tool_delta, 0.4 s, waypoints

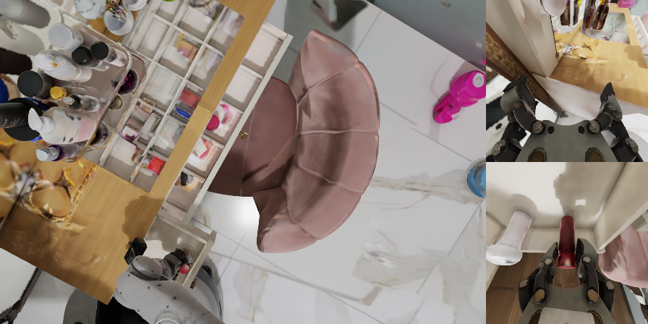R -180 1205 -418, 25 96 -15, 49 1 87, 33. L -641 1091 -462, 15 26 96, 99 1 -15, 121. Camera 1312, -1 99 -11, 100 1 0

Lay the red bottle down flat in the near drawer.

R500501493499503500467
